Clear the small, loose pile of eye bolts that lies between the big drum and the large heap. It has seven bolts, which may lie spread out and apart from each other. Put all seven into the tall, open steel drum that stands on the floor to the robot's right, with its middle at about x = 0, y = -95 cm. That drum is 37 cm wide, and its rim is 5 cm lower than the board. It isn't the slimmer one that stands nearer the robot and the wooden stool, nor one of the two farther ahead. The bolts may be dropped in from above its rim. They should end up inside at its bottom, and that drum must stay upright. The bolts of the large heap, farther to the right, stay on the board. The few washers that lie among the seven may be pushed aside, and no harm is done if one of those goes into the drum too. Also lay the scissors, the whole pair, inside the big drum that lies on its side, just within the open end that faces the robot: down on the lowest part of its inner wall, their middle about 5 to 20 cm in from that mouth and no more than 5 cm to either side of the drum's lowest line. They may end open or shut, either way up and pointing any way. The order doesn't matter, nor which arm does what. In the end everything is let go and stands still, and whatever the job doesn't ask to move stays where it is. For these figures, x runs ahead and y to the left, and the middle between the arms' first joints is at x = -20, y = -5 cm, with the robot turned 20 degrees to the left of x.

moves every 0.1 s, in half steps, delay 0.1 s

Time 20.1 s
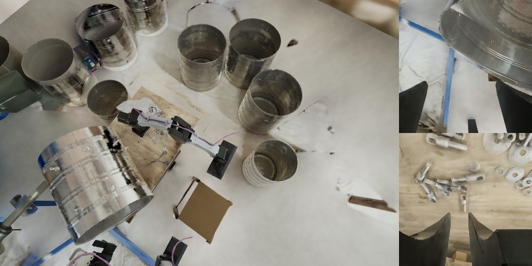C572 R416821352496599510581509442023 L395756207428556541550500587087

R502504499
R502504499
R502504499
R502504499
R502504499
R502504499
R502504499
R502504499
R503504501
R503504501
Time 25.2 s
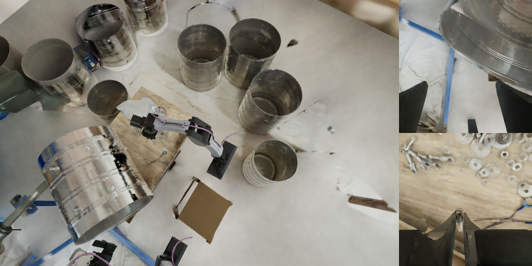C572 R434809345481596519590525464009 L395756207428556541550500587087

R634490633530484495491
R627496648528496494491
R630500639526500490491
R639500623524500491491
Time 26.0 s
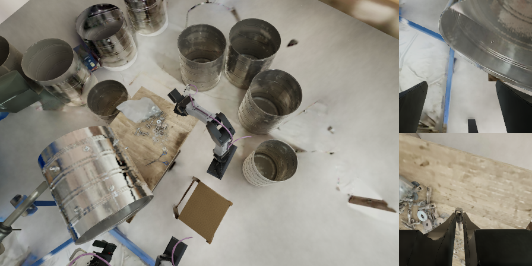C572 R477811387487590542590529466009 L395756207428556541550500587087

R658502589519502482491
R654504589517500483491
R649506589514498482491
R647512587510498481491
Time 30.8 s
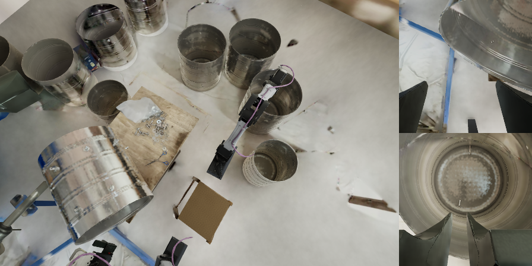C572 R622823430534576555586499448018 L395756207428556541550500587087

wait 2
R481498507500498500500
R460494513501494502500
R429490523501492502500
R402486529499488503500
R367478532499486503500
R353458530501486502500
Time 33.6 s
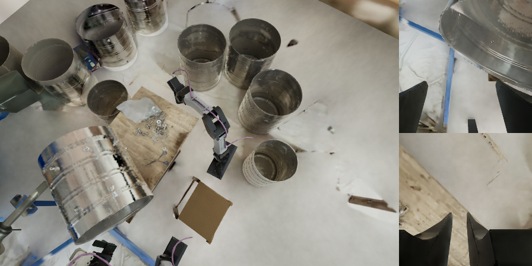C572 R474806402485585550596501526018 L395756207428556541550500587087

R361508412502480499500
R367518405499482498500
R377516401500482500500
R385512400503484501500
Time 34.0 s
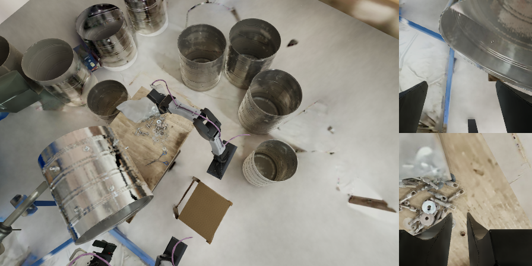C572 R449808386477586546590502543018 L395756207428556541550500587087

R406512410503486501500
R417514418503490501500
R435518435504492499500
R442520443504494499500
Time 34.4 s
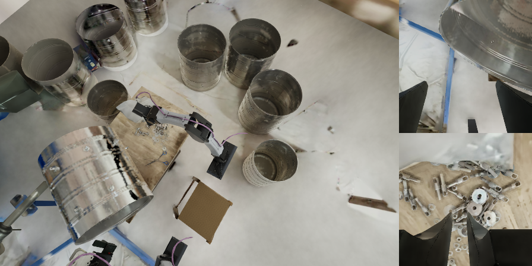C572 R432811370471586541584502555018 L395756207428556541550500587087

R454520453504496499500
R461520459504498500500
R469518469504500500500
R469516475505500502500
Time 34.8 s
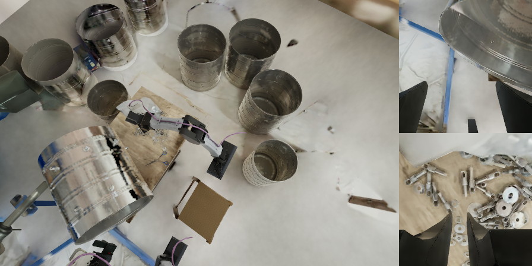C572 R425815362470587539580501559018 L395756207428556541550500587087

R471512481505500502500
R474510482505500502500
R477508485505500502500
R480508486506502504500
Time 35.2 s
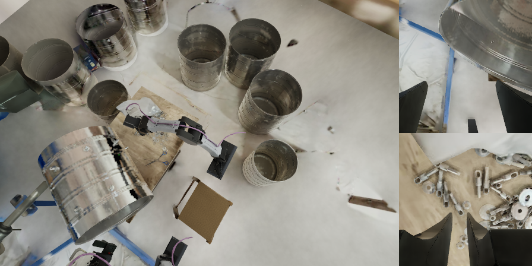C572 R421819359469587538579501562018 L395756207428556541550500587087

R481506488506502504500
R483506489505502502500
R486506490
R488504492505502502500
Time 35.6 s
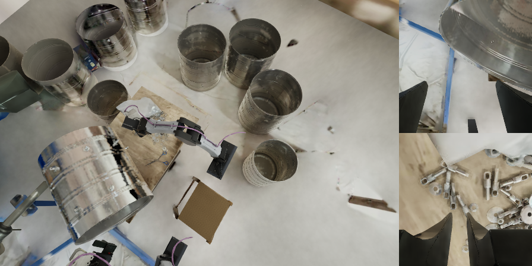C572 R419820357468587538578501563018 L395756207428556541550500587087

R491500493505504502500
R492498495505504502500
R492498497505504502500
R494498496505504502500
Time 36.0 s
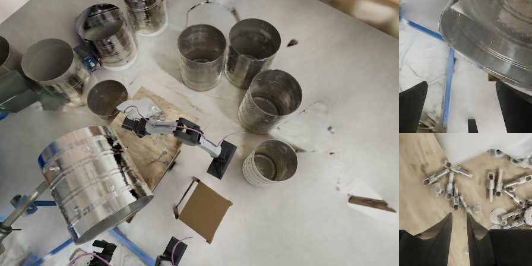C572 R418821357468587538578501563018 L395756207428556541550500587087

R495498498505504502500
R495498498505504502500
R495498498505504502500
R494498496505504502500
R495498498505504502500
R497498497
hold
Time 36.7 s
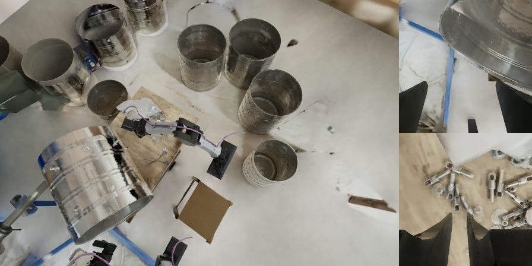C572 R418821357468587538578501563018 L395756207428556541550500587087

hold
hold
hold
hold
hold
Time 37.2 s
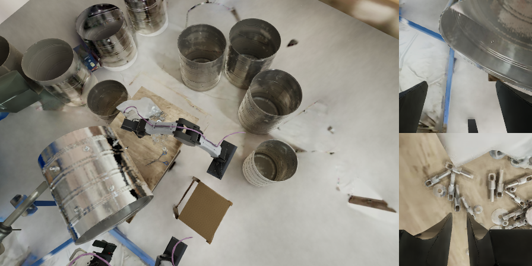C572 R417821357468586539578501562018 L395756207428556541550500587087

hold
hold
hold
R500508496
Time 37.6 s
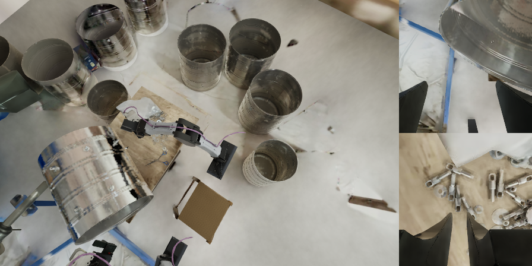C572 R417820357468586540579501562018 L395756207428556541550500587087

R500514494499500498500
R503520492
R505524492498500494500
R505524492498500494500
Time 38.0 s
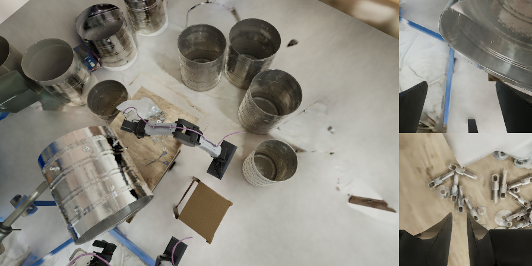C572 R416821356467585540579501562018 L395756207428556541550500587087

R505526492497500493500
R506522493498500494500
R505512496
R506504498
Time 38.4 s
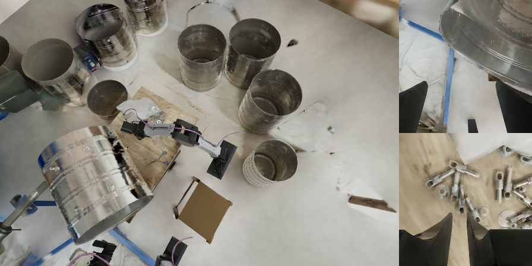C572 R416824355469586540579500561018 L395756207428556541550500587087

R504504499
R504504499
R506504498
R506504498
R504504499
R504504499
R504504499
R506504498
R506504498
R504504499
R504502499
R504502499
R504504499
R504504499
R504504499
R504502499
R504504499
R504504499
R504504499
R504502499
R504502499
R504502499
R504502499
R506508498
R506514498499498496500
R507520497
R507524495498500494500
R507526495497498493500
R507528497497500493500
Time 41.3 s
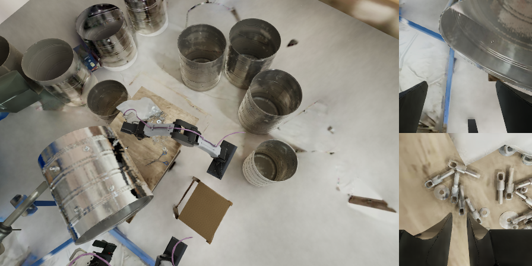C572 R417826355470587540579499561018 L395756207428556541550500587087

R507524497498500494500
R506518498
R507516497499498496500
R507516497
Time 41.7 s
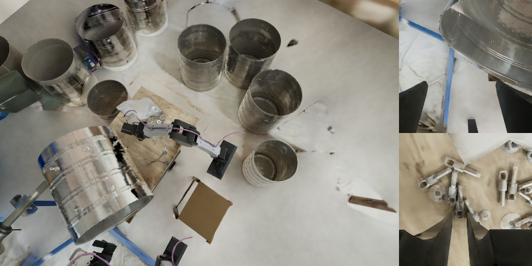C572 R417829355472588539579498561018 L395756207428556541550500587087

R507514497
R500500500500500500500
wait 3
R500500500500500500482
R500500500500500500482
R500500500500500500491
R500500500500500500491
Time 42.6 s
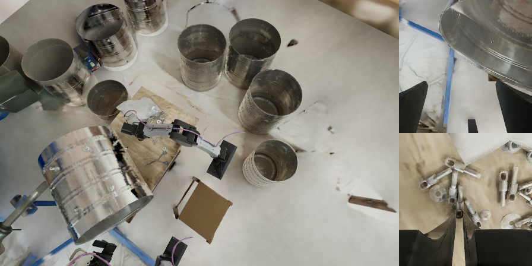C572 R417829355472588539579498561009 L395756207428556541550500587087

R500500500500500500491
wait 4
R496474501502500506491
R492448501502500512491
R488414502505500519491
R484380504506500528491
R508356488508494531491
R537352473508488531491
R587396454506480517491
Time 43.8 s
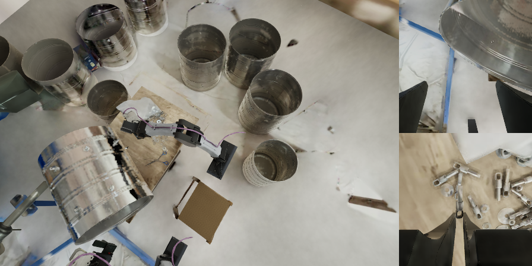C572 R417817354463583541579504562009 L395756207428556541550500587087

R619440442505474507491
R643478476503478497491
R651492515502486495491
R633494573504504499491
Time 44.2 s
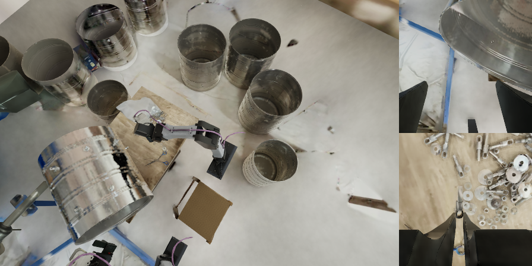C572 R436809348457581539573505568009 L395756207428556541550500587087

R619492621503518503491
R613494634503526503491
R619500628503528501491
R626498612503526503491
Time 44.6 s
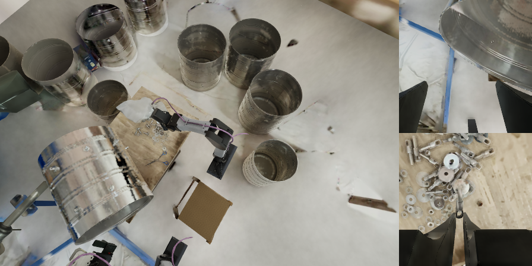C572 R456810368464581547583504556009 L395756207428556541550500587087

R632496606505528502491
R641498596505528502491
R644498591505528502491
R646502586504528500491
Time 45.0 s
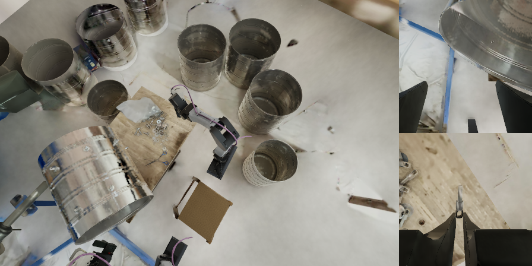C572 R479811388476580555593503536009 L395756207428556541550500587087

R644502584504528500491
R640504586504526500491
R639510588503524501491
R637518589500522500491
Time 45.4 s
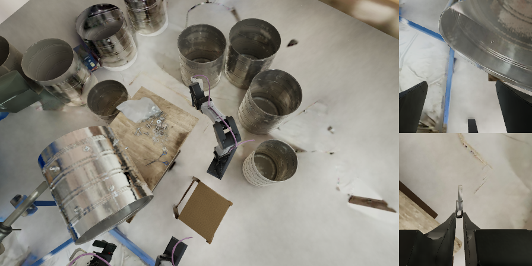C572 R504812405490578562599503513009 L395756207428556541550500587087

R633512595502522499491
R633500597506520500491
R639496595508520499491
R648498580506518500491
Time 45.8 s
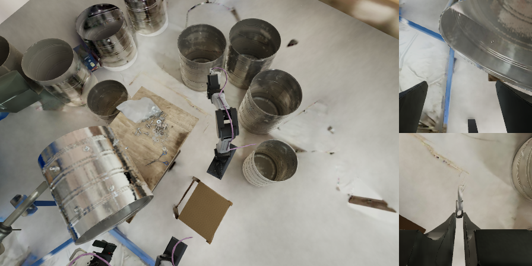C572 R529817420503579561600501493009 L395756207428556541550500587087

R654500572506518500491
R660498559506518500491
R661498552506516500491
R664498538506516498491
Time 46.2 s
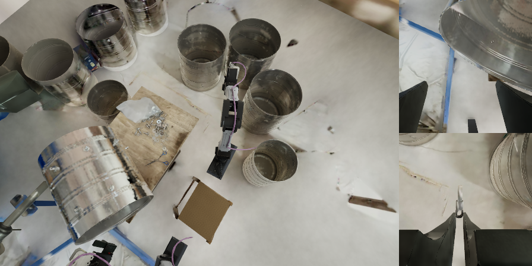C572 R556820431514579560597501477009 L395756207428556541550500587087

R667498528506516498491
R666500514506516498491
R666500503504516499491
R652500493504512499491
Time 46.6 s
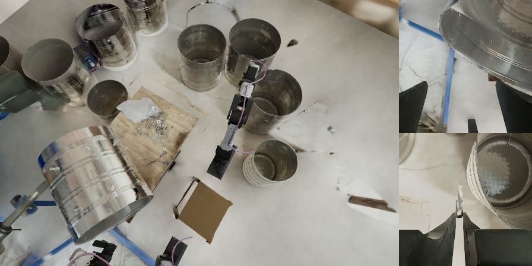C572 R585822435524577559592500462009 L395756207428556541550500587087

R638498490504510499491
R613498487504506499491
R596496487504504499491
R574496487502502499491
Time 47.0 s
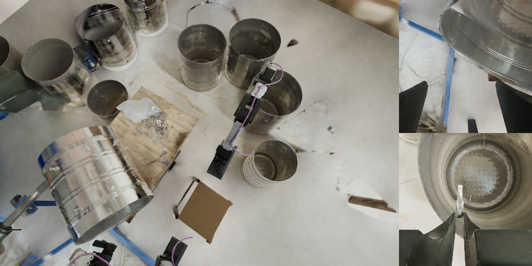C572 R608823432531577556588499452009 L395756207428556541550500587087

R560494490503500501491
R547492493504498500491
R536492495504498500491
R528492496504498499514
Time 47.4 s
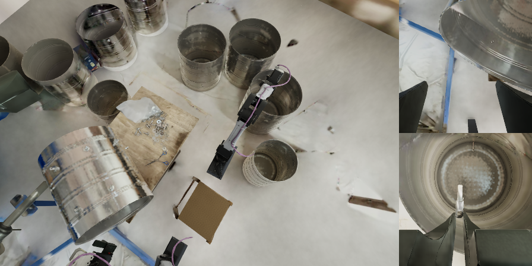C572 R618824430534577554585499448009 L395756207428556541550500587087

R525492497502496499509
R519492499502496499507
R515492501
R511492500
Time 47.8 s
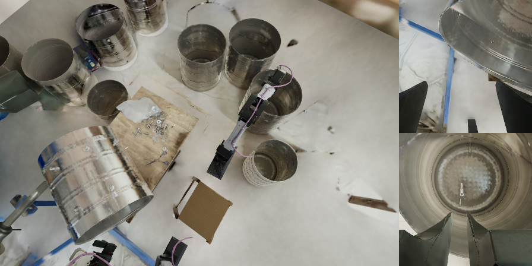C572 R620824430534577554585499447018 L395756207428556541550500587087

R508492499
R508492499
R508492499
R508492499
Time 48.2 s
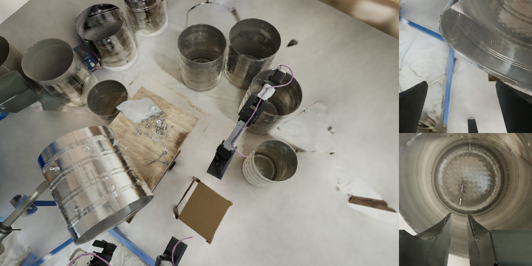C572 R620824430535577554585499447018 L395756207428556541550500587087

R508492499
R508494499
R504496500
R503496501
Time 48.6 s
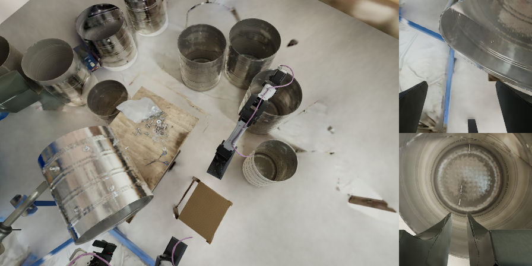C572 R621823429534576555585499448018 L395756207428556541550500587087

hold
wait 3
R481496507501494502500
R461494515501492502500
R426490526501486502500
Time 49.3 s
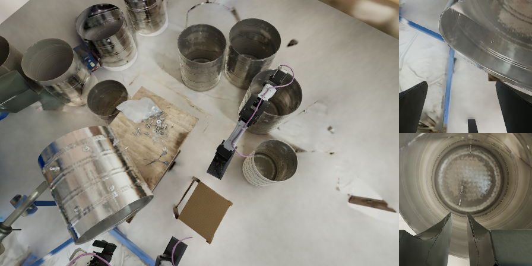C572 R621823430533576555586500449018 L395756207428556541550500587087

R398484530500482500500
R357476535500476500500
R342456535502474499500
R332434530506472498500
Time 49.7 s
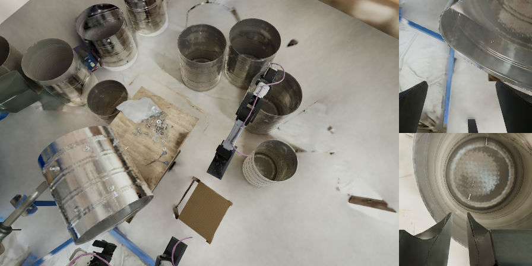C572 R605826434525579556591500459018 L395756207428556541550500587087

R326430521507472497500
R319440503504472499500
R317448491502472499500
R318452477500472500500
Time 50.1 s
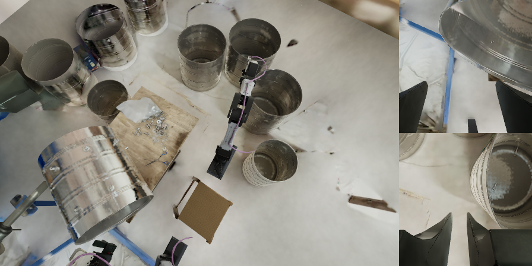C572 R576818440513578561598500479018 L395756207428556541550500587087

R323452467502472499500
R327452455502472499500
R327452446502472499500
R330456436502470499500
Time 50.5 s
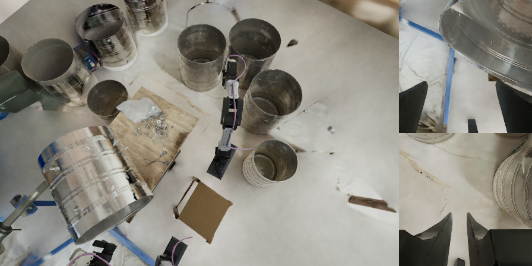C572 R545813436500579561600500500018 L395756207428556541550500587087

R332458431502470499500
R338464423500468500500
R340468418500468500500
R344474412502468499500
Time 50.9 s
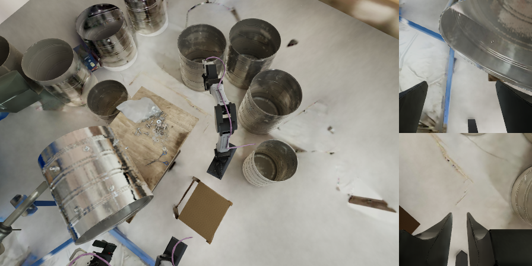C572 R515808427486580559597500523018 L395756207428556541550500587087

R345478407502466499500
R350482403500466500500
R353488402500466500500
R355492401500466500500
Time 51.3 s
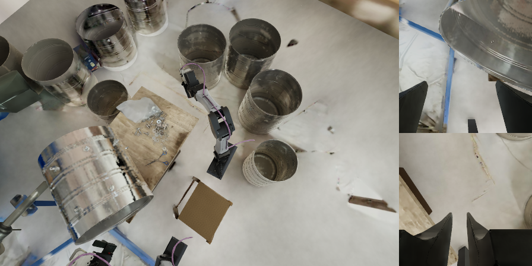C572 R487806413472580553589500546018 L395756207428556541550500587087

R355494401503466501500
R356498403503466501500
R353504406503466501500
R359510404500468500500
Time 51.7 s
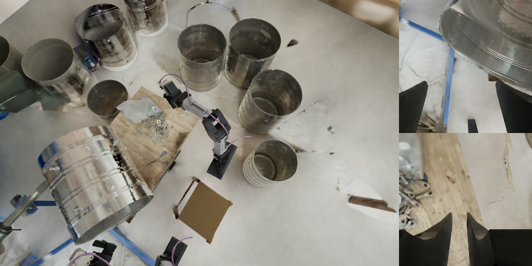C572 R461806395460581544574501567018 L395756207428556541550500587087

R367514399500470500500
R385512405503474501500
R399514410503476501500
R418516426503482501500
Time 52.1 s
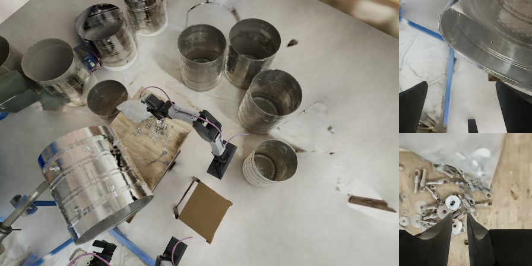C572 R439810378453582533558501582018 L395756207428556541550500587087

R429516437503486501500
R440518450503492503500
R448516458503494503500
R459516464503496501500
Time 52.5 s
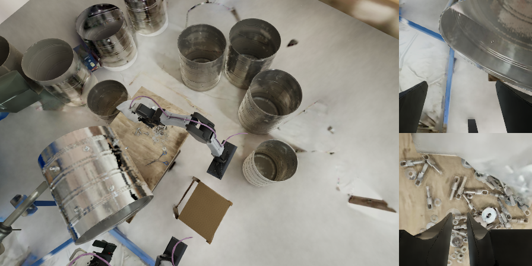C572 R428814367449582527548501588018 L395756207428556541550500587087

R463514469503496503500
R467512476
R471512479501498504500
R474510482
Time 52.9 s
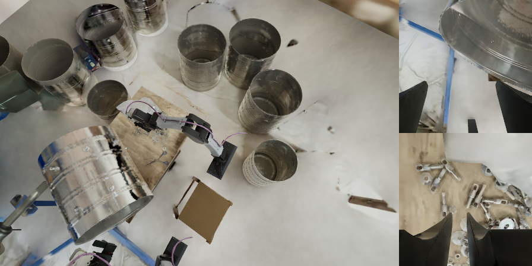C572 R423817363448582525544500590018 L395756207428556541550500587087

R476508483
R479506484501500504500
R480504486
R483502489
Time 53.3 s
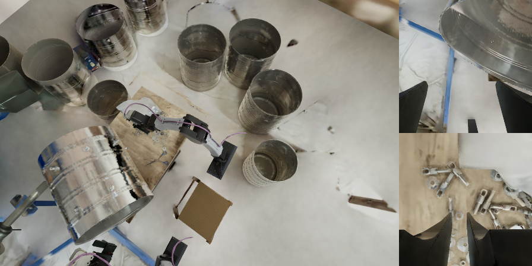C572 R420820361448582524543501590018 L395756207428556541550500587087

R483502489
R486498490
R488496492
R491494493
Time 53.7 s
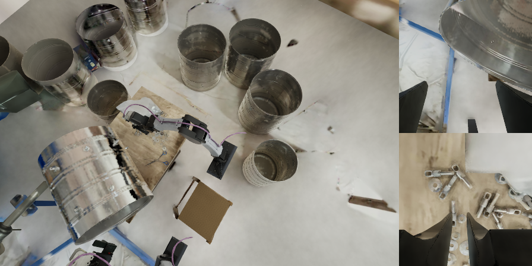C572 R419821361448582524542501591018 L395756207428556541550500587087

R491494493
R491494493
R491494493
R494496496
R497496499
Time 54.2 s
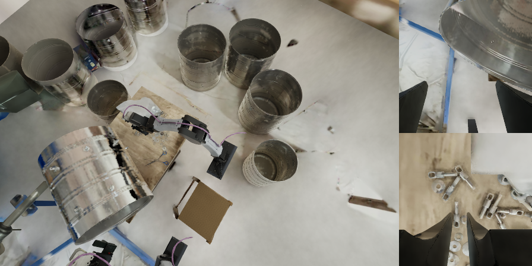C572 R418821360447581524543501590018 L395756207428556541550500587087

hold
hold
R500504500502500499500
R499510498501500497500
R499516496
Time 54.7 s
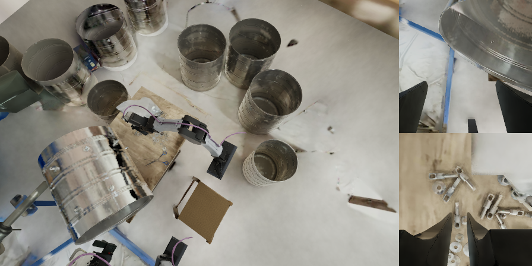C572 R418821360447581525544500590018 L395756207428556541550500587087

R499522496
R499522496499500496500
R503522497
R501522497
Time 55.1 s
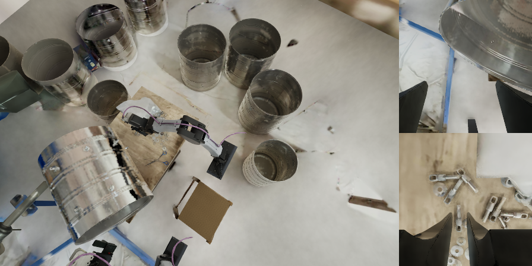C572 R417823359448581525543500590018 L395756207428556541550500587087

R501522497499500496500
R501524497
R502518499
R504518499499500496500
